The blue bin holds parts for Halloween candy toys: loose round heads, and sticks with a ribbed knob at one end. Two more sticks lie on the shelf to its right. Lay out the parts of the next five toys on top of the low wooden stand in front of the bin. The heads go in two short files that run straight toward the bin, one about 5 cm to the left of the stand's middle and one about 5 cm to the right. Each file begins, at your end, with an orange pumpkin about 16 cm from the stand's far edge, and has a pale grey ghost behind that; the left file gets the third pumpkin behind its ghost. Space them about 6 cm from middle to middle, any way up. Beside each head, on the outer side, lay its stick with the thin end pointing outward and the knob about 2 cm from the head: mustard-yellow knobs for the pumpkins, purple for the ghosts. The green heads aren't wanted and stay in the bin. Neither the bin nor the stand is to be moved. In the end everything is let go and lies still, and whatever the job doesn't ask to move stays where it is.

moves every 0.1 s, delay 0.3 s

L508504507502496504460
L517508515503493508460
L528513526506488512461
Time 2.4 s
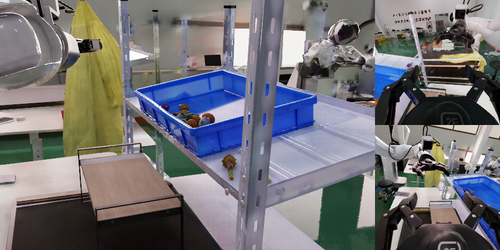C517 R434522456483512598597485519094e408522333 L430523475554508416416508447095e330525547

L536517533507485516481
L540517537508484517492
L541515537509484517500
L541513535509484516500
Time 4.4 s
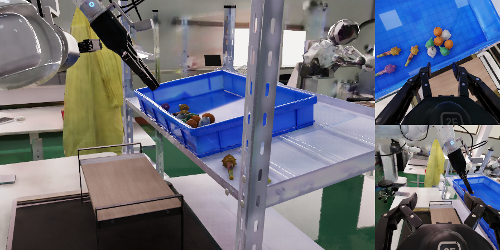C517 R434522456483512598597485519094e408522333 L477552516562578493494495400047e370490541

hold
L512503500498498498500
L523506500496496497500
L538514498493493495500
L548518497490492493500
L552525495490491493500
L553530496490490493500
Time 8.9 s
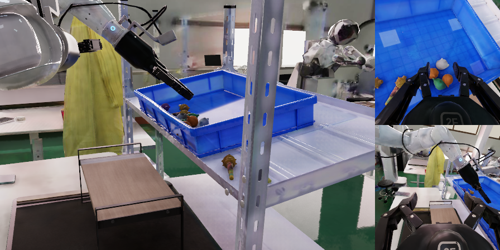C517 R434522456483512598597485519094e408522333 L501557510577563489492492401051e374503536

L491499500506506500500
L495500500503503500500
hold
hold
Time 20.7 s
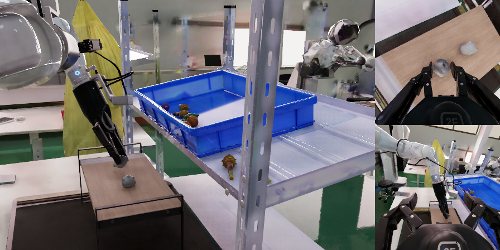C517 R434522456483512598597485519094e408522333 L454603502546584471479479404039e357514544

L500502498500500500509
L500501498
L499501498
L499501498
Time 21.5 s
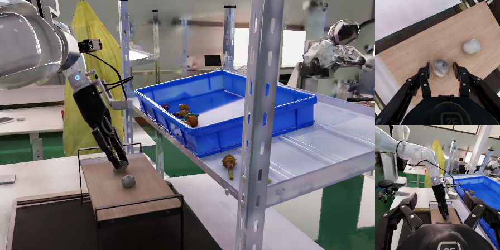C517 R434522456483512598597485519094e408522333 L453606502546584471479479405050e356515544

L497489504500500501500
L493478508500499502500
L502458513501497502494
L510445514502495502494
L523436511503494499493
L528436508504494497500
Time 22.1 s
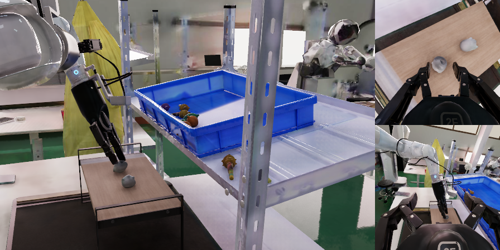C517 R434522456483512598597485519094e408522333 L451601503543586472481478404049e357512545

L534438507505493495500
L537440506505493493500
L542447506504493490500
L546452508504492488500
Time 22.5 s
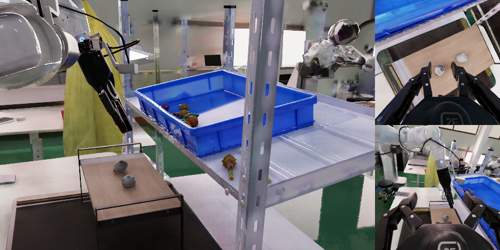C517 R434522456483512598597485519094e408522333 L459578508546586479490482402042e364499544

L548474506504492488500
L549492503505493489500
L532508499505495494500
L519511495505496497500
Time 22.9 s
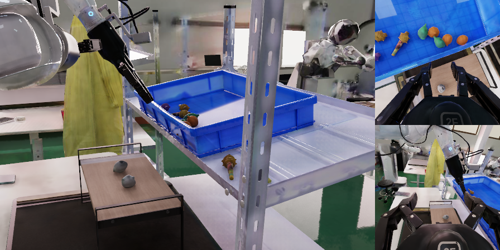C517 R434522456483512598597485519094e408522333 L476559512560580491501488401042e370492540

L508507496503498499500
L502503496
hold
hold
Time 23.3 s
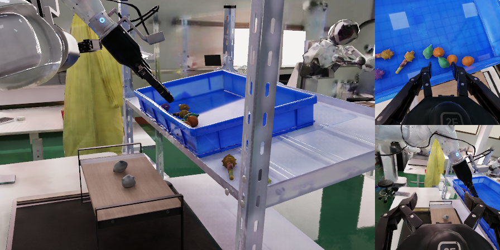C517 R434522456483512598597485519094e408522333 L488560512566575501508494401042e376494536

hold
L505505507499505499460
L509509514498510497460
L512522522495511496471
L513530520494512497490
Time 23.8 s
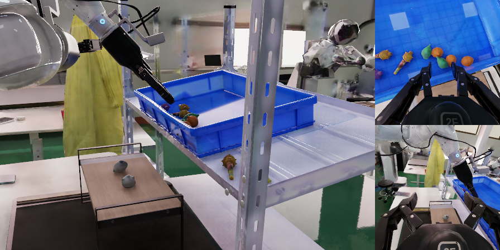C517 R434522456483512598597485519094e408522333 L489561511567574500505495400036e376495536

L508525515494506498500
L510518505496502499500
L513517496498503499500
L513511494
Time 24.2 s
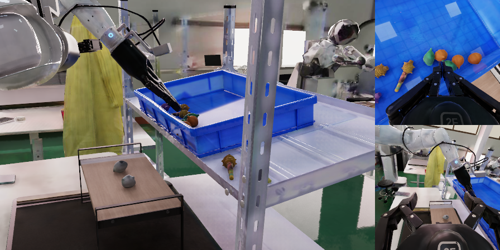C517 R434522456483512598597485519094e408522333 L494569517569571485486492401000e372501538

L512503495
L513497496
L513495496
L511496495
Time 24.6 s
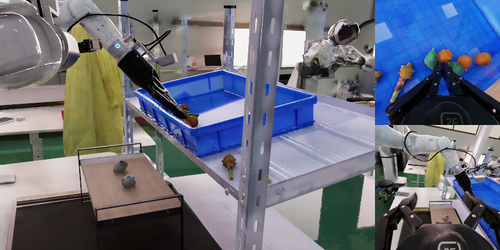C517 R434522456483512598597485519094e408522333 L498575517569570481483490402000e375505534

L509496495
L506496495
L504497496
L501496498500495499500
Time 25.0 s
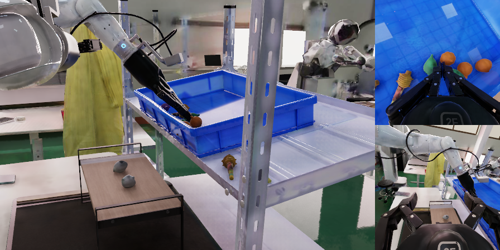C517 R434522456483512598597485519094e408522333 L502574516569570481483490402000e380503531

L498494500500490499500
L492493499503486499500
L490492501503481499500
L490489499504479498500
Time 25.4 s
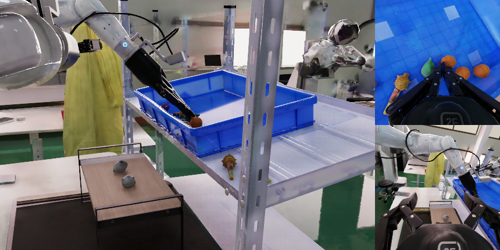C517 R434522456483512598597485519094e408522333 L503573515570569484490488401000e380503531

L491487498504478498500
L494487496504483498540
L497490492503491498540
L498496496502497500538
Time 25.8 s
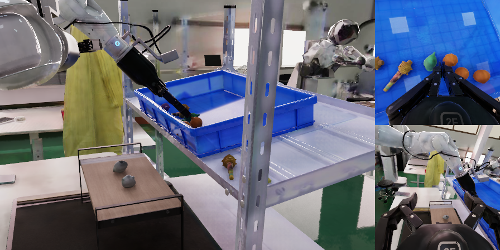C517 R434522456483512598597485519094e408522333 L500571517572570504516490402000e378503533

L499500499501499501518
L500500500500499500507
hold
hold
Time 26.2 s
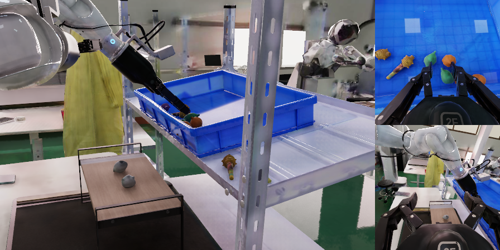C517 R434522456483512598597485519094e408522333 L498568515571568516528493404042e382503528

hold
hold
L500498498499505501500
L501496494499509501500
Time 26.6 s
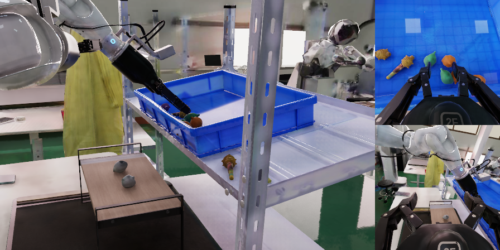C517 R434522456483512598597485519094e408522333 L499568515572568516528493404046e382503528

L511500493503507498500
L518510488507506496500
L517519487507504497500
L515520494504500499500
L511513499502499499500
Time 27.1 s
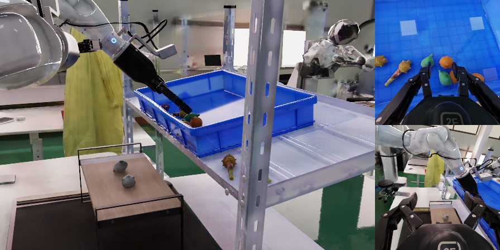C517 R434522456483512598597485519094e408522333 L502569512574566511518497402046e382504528

L508508498501499499500
L504504499501499500460
L501501499500500500460
L500499499500500500466
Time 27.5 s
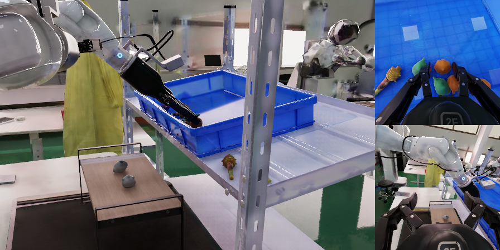C517 R434522456483512598597485519094e408522333 L506574511575565514518501402046e384508524

L500499500500500500473
L501499500500500500474
L501499499500500500474
L500486499499501498490
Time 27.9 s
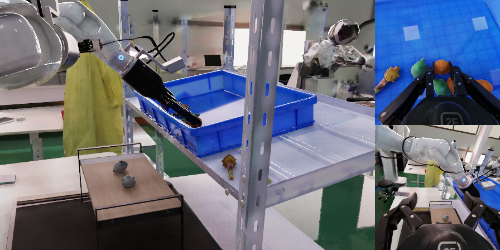C517 R434522456483512598597485519094e408522333 L507575511575565515518502402028e385509523

L499472499499502497490
L485460496496505501490
L471455491492508505490
L482467498494505502490
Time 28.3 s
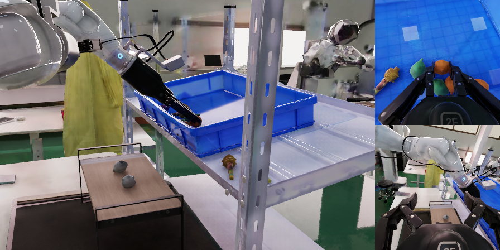C517 R434522456483512598597485519094e408522333 L506571510576564513517500401027e383506525

L497484507
L499500502
hold
hold
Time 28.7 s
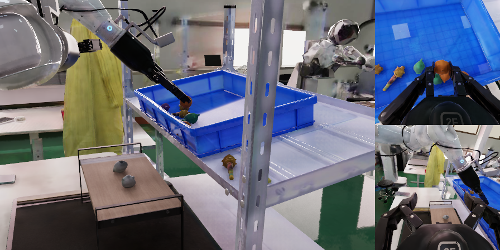C517 R434522456483512598597485519094e408522333 L499559507574567503509494401027e380498532

hold
L492497499499505502504
L485494498497510504500
L471486497496514504500
L458482493496518504500
L452498485497521503500
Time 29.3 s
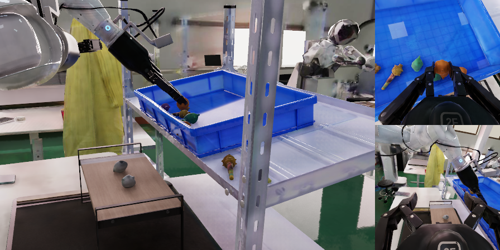C517 R434522456483512598597485519094e408522333 L496560505572569497502494400027e377497534

L455514481498521502500
L457536474499521502500
L462545471499519502500
L463551470499518502500
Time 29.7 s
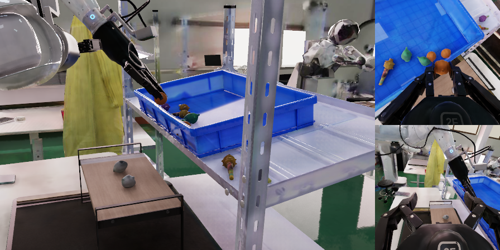C517 R434522456483512598597485519094e408522333 L480557499565572475473491404028e368496542

L464551469499517501500
L463551471500516501500
L462551470500516501500
L465549472501514500500
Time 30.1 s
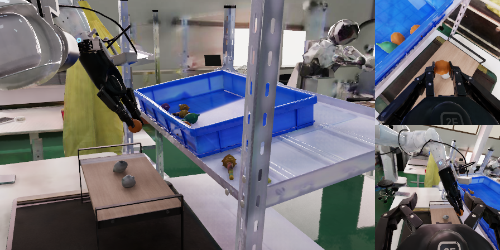C517 R434522456483512598597485519094e408522333 L464574486554573457446491417028e361505545

L469549476502512500500
L480540485502508499500
L490532493501503499500
L498520499
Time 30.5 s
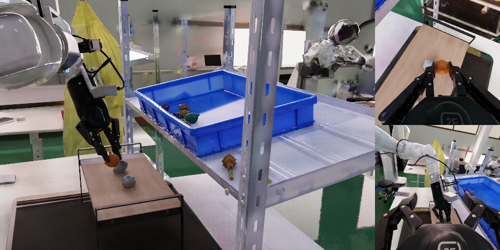C517 R434522456483512598597485519094e408522333 L451593475544573448428493431028e357516543

L499513500
L501506500501500500518
L501503500500500500518
L500501499500500499513
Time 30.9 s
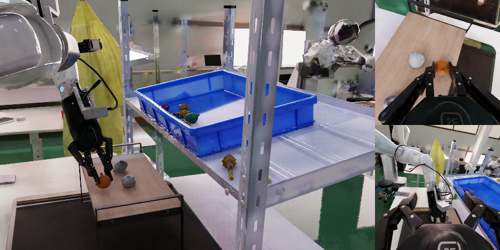C517 R434522456483512598597485519094e408522333 L447604472542574447425495435028e355522542

hold
hold
hold
hold
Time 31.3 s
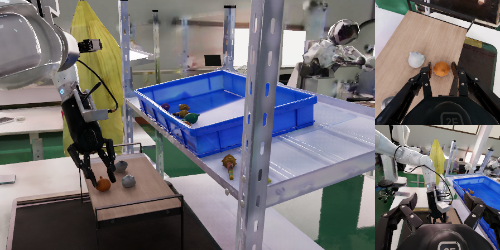C517 R434522456483512598597485519094e408522333 L447605472542574447425496434044e355523541

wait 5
L497488506499499502500
L493475513497498503500
L504462531497492502500
L513459546497485503500
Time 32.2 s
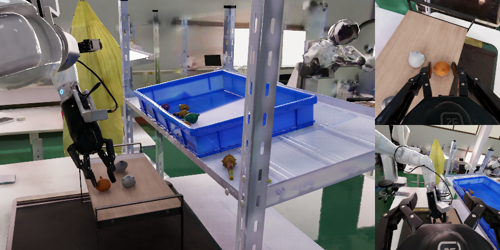C517 R434522456483512598597485519094e408522333 L446605472542574447425495434044e354522542

L519458555498482501500
L521459558499482500500
L520461559500482499500
L520460560501482499500
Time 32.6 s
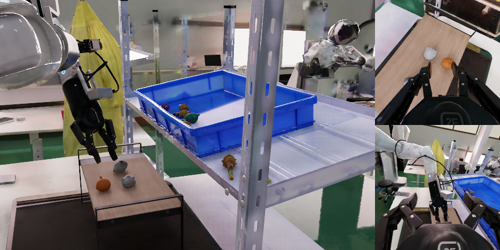C517 R434522456483512598597485519094e408522333 L448592485546573450436488424044e351515547

L517460560502482499500
L517459559501481498500
L516458558501480498500
L516459558501480499500
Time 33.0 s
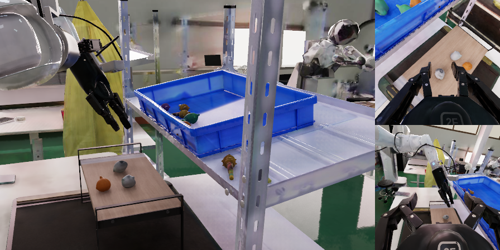C517 R434522456483512598597485519094e408522333 L455577509557573463458487410044e347506551

L525465557502479498500
L533473557501477498500
L540485545501481499500
L545492537500483500500
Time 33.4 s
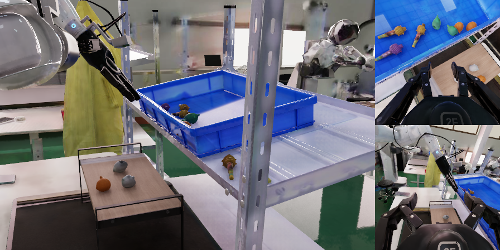C517 R434522456483512598597485519094e408522333 L462562533566573482487488402044e346498552

L536497521499489500500
L527498511499493499500
L513500505500497500500
L504500500
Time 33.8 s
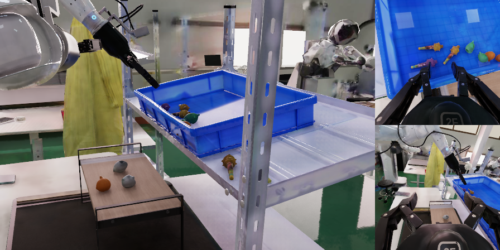C517 R434522456483512598597485519094e408522333 L477557552569573502515488402044e356494549

hold
hold
hold
L508509499
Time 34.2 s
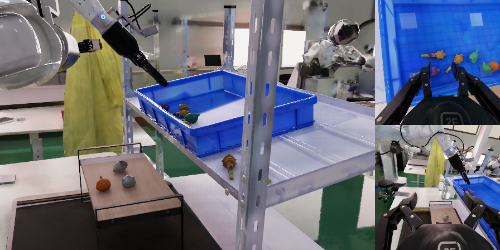C517 R434522456483512598597485519094e408522333 L482557554569572504519488403044e361494546

L515518499500499500500
L523530498
L527537498499499500500
L523532498
L518523497
